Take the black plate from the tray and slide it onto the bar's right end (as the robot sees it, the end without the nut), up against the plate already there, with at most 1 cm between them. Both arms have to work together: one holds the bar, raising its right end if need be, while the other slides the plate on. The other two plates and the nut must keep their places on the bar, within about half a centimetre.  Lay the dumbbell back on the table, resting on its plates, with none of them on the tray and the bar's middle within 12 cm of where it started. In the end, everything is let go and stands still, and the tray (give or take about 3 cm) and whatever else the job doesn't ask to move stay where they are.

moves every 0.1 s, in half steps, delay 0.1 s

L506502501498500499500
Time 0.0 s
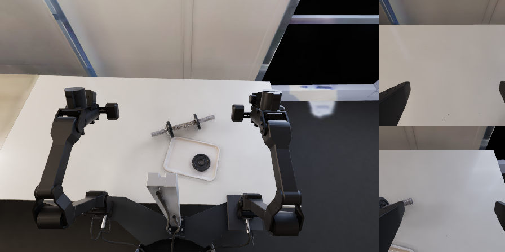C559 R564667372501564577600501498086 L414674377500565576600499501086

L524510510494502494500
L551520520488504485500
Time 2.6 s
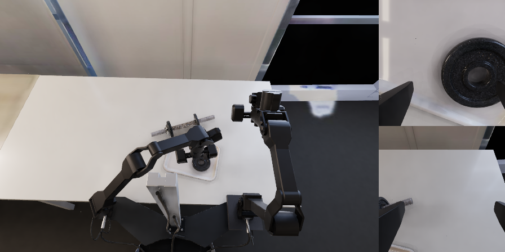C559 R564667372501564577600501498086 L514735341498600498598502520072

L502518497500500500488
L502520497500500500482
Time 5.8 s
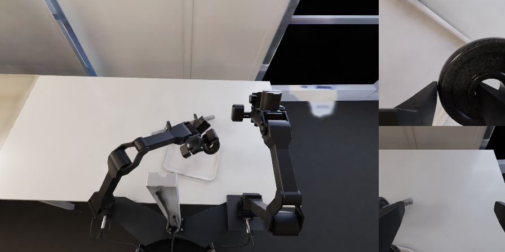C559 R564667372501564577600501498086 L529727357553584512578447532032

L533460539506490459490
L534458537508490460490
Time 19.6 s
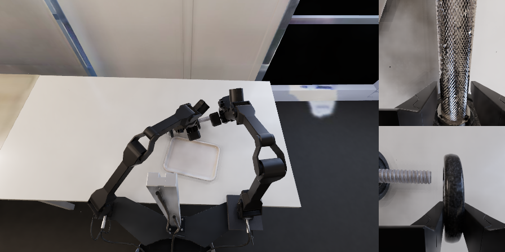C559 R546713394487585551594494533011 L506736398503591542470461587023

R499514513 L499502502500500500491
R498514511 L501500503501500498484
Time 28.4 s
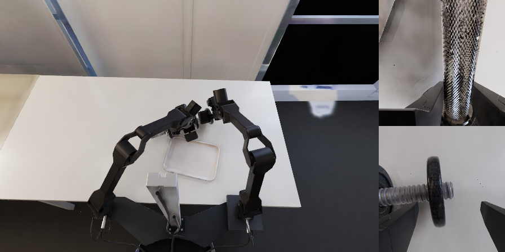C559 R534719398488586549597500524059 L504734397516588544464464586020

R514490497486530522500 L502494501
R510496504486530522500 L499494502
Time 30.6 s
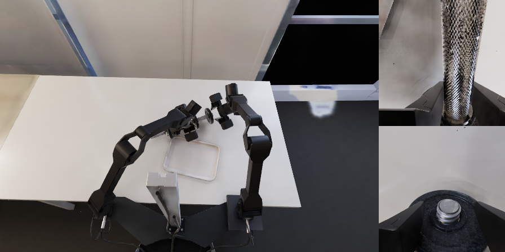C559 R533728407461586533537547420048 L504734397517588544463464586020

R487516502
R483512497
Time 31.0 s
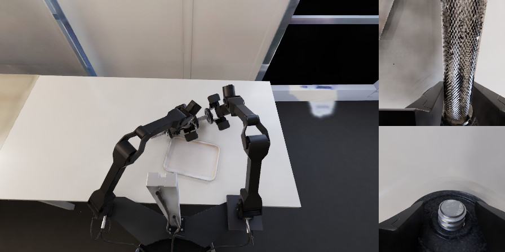C559 R529731407460586533534547419048 L504734397517588544463464586020

R480508490
R477508488
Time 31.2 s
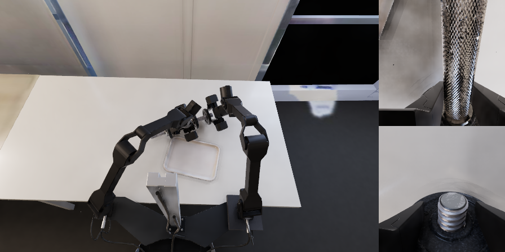C559 R529731406460586533535547419048 L504734397517588544463464586020

R478506489 L503496499
R478504489
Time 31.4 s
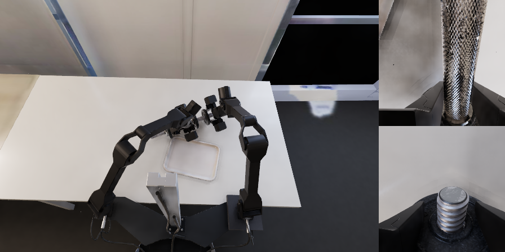C559 R526732405460586533535547419048 L504734397517588544463464586020

R482504491 L502496501
R482506491
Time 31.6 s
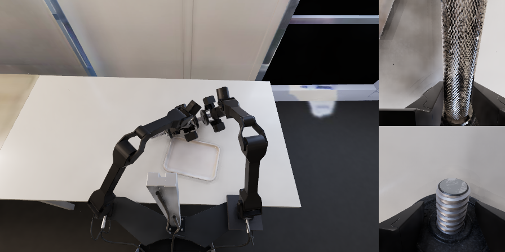C559 R524732405461586533534547419048 L504734397517588544463464586020

R485506493
R490504494
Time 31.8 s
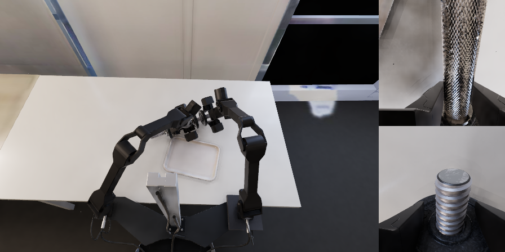C559 R523732404460586533535547419048 L504734397517588544463464586020

R488504493
R485506491
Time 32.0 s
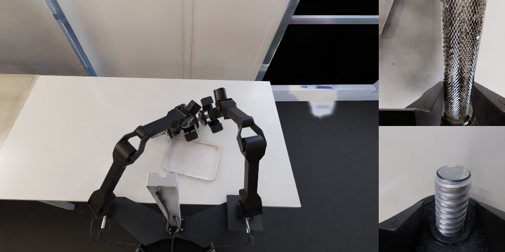C559 R522732404461586533535547419048 L504734397517588544463464586020

R486504492
R488504493
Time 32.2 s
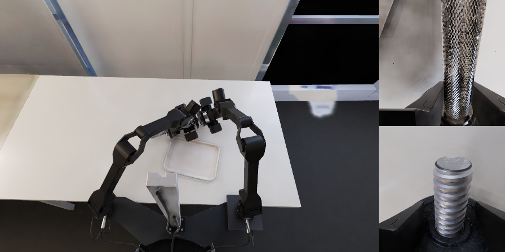C559 R520732403460586533535547419048 L504733397517588545463464586020

R490506494
R489504495
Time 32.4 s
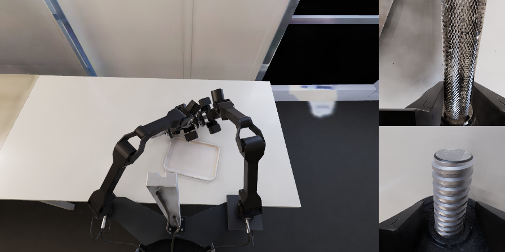C559 R519733403461586533535547419048 L504733397517588545463464586020

R490504494
R491504495
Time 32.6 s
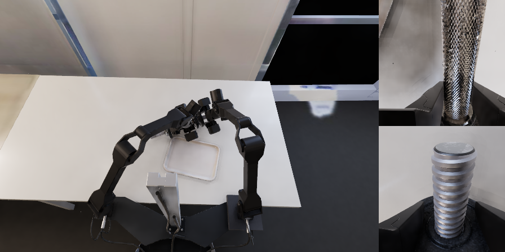C559 R518733402461586533535547419048 L504733397517588545463464585020

R491504495
R491504495
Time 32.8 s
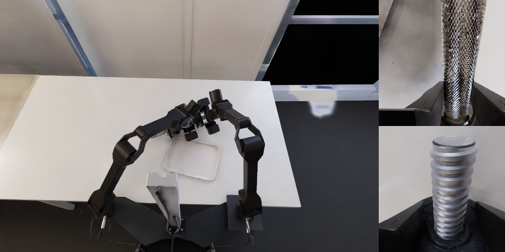C559 R518733402461586533535547419048 L504733397517588545463464585020

R490504494
R493504493
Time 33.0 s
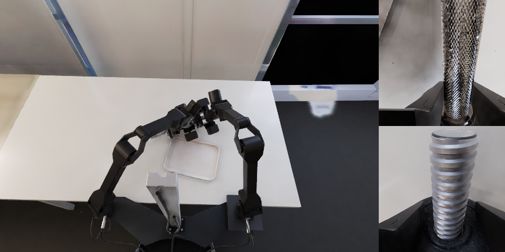C559 R517733402461586533535547419048 L504733397517588545463464585020

R493504496
R493504496
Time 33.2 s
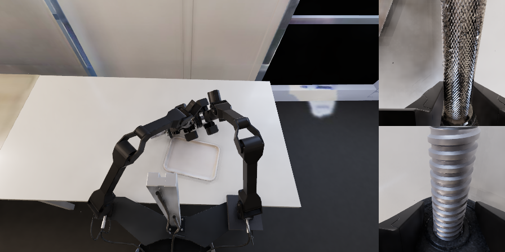C559 R516733402461586533535547419048 L504733397517588545463464585020

R491504495
R491506495
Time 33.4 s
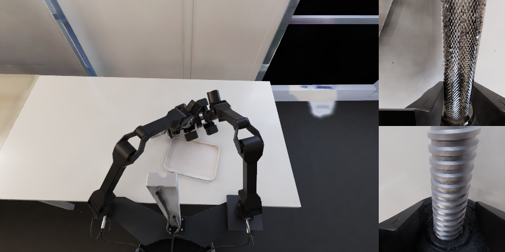C559 R516733401461586533534547419048 L504733397517588545463464585020

R491504495
R496504495
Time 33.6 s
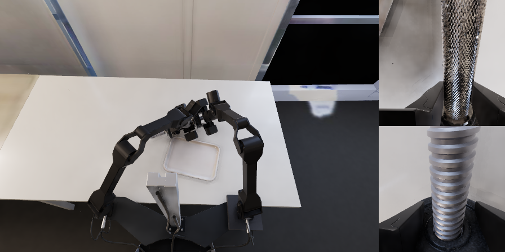C559 R516733401461586534534547419048 L504733397516588545463464585020

R496504495
R496504495
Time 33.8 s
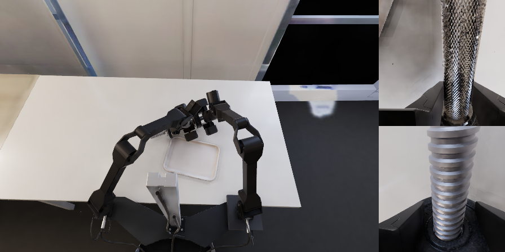C559 R516733401461586533534547419048 L504733397516588545463464585020

R496502495
R496502495
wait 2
R498502496
hold
R497502498
hold
R500500500
R501500498 L502502501
R504496500 L503508499499500506490
R508494502 L502512501497500512490
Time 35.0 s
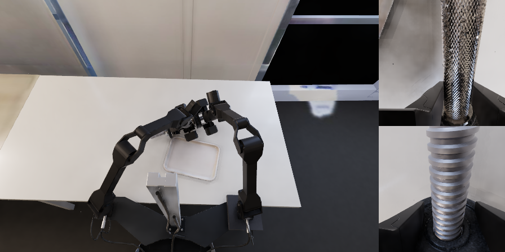C559 R517733401461586533534546418048 L505733397515588545464463585020

R510490504 L502518501495500516490
R508490502 L500522500493500515490
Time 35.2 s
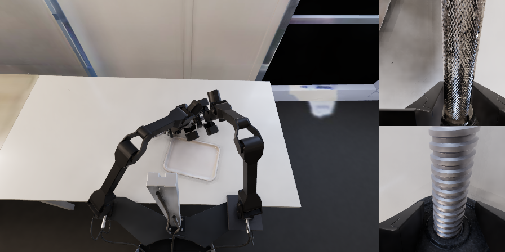C559 R517732401461586532534546418048 L505735397511589543466462586020

R507490504 L498524499492500516490
R509492505 L498522499492500516490
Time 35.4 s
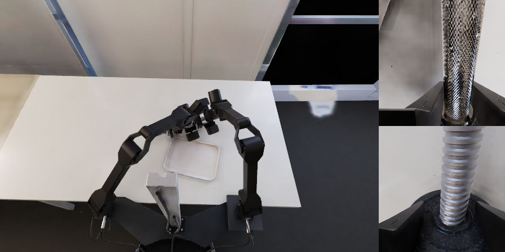C559 R518732402461586532534546418048 L505735398508590542467462586020

R507492504 L498520499494500513506
R508492502 L497520498495500511500
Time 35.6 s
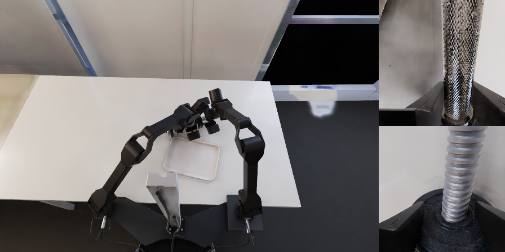C559 R518731402461586532534546418048 L506736398504591542468462587020

R507490504 L496516495496500507520
R507490504 L495516492497500505518
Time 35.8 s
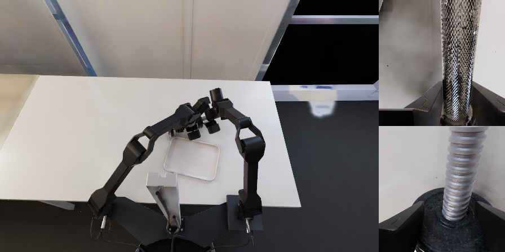C559 R519730402460586532534546418048 L506734399504590543469460586029

R513472501500500500505 L495498485495502504526
R520456498500502500505 L485498474492500509513
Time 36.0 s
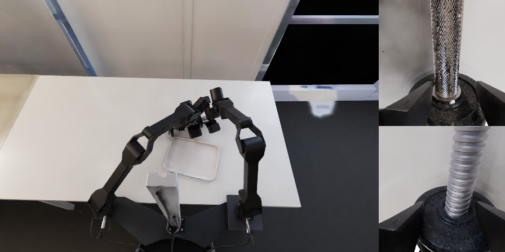C559 R519728402460586532534546418050 L508730399506589545468459585048

R529434494501500498514 L487476464491500506517
R532422494501500498510 L487458459491500506508
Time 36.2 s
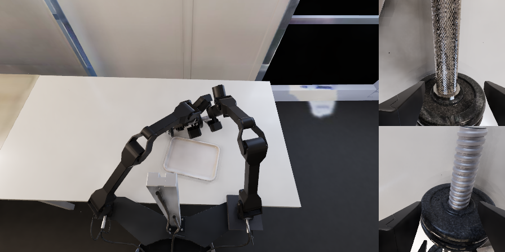C559 R522720402460586532534546418063 L507722396506589545469459586063

R534414490500500500516 L487454457493500507514
R536414491500502500508 L488452458493500507508
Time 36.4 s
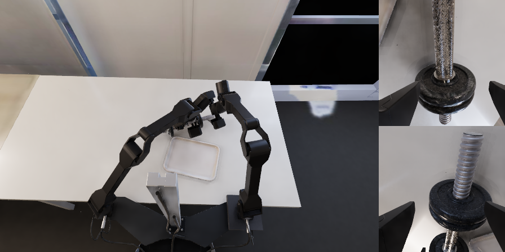C559 R525711401460586532534546418073 L507714392506589545469459585073

R527434493500500500510 L488470467493500507509
R521450496 L487486471494500506500
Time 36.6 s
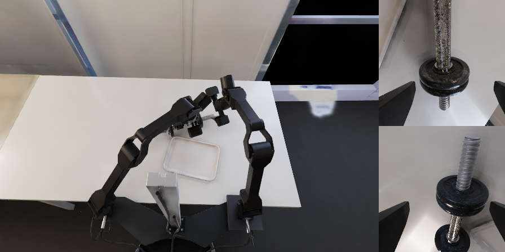C559 R528706400460586532534546418075 L506709390506589545469459586076

R511476497 L491508485494500506500
R505492499 L494522491494500506500
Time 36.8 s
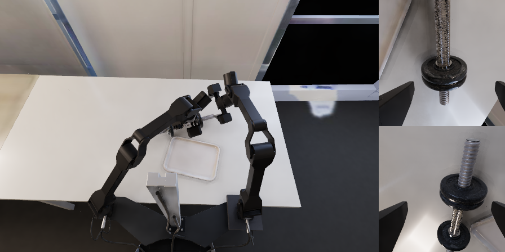C559 R528703400460586532534547418080 L506706388507589546468458585078

R504500500 L495530497494500506500
L494532494491500506500
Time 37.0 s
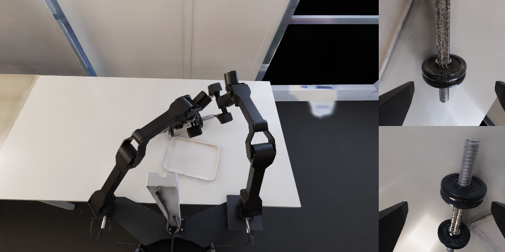C559 R528703400460586532534547418079 L506705389507588546468458585078

L491536495490500508500
L494534494493500507500
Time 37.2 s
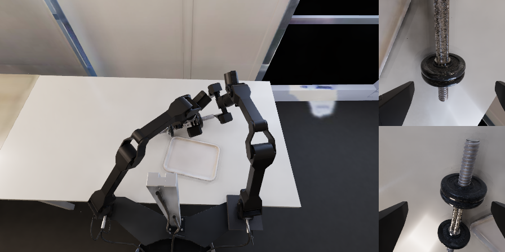C559 R528703400460586532534547418079 L506707388506589545469459586078

L498522496495500504500
L497512498
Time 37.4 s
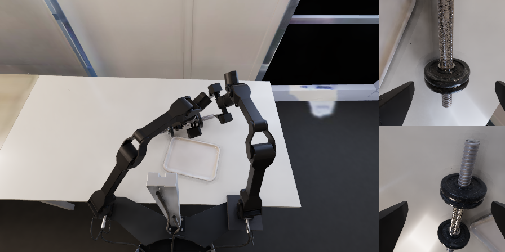C559 R529703400460586532534547418079 L505709388505590544469459586078

L497508498
L498506499
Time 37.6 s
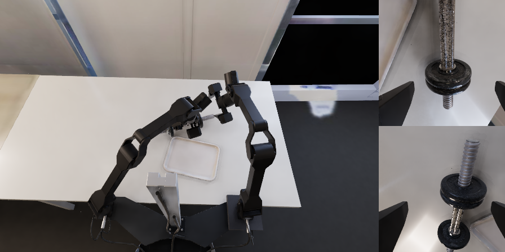C559 R529703400460586532534547418079 L505709388505590543469460586078

hold
hold
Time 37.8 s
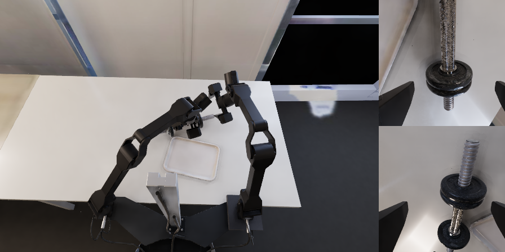C559 R529703400460586532534547418079 L505709388505590543469460586078

hold
hold
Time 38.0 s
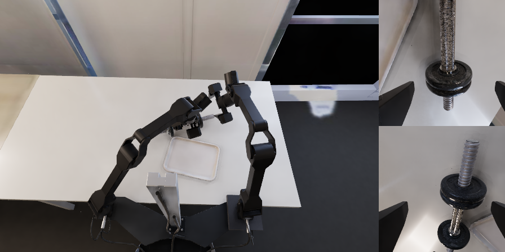C559 R529703400460586532534547418079 L505709388505590543469460586078

hold
hold
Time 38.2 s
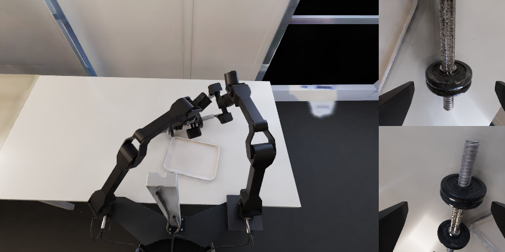C559 R529703400460586532534547418079 L505709388505590543469460586078

hold
hold
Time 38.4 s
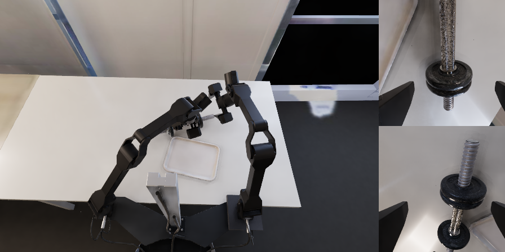C559 R529703400460586532534547418079 L505709388505590543469460586078

hold
hold
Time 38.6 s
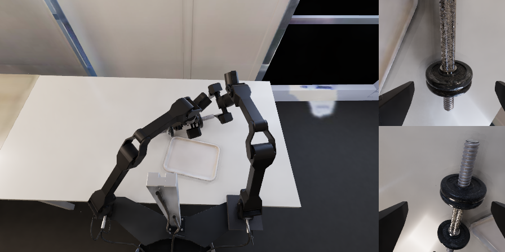C559 R529703400460586532534547418079 L505710388504590543469460586078

hold
hold
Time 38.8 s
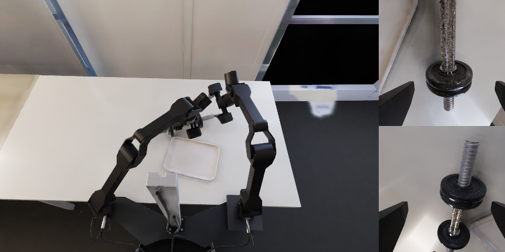C559 R529703400460586532534547418079 L505710388504590543469460586078

hold
hold
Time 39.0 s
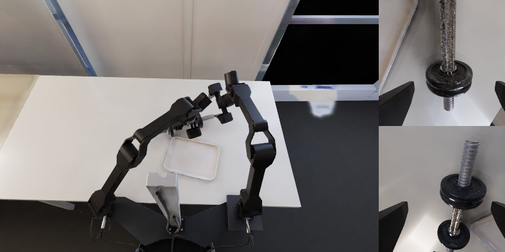C559 R529703400460586532534547418079 L505710388504590543469460586078

done
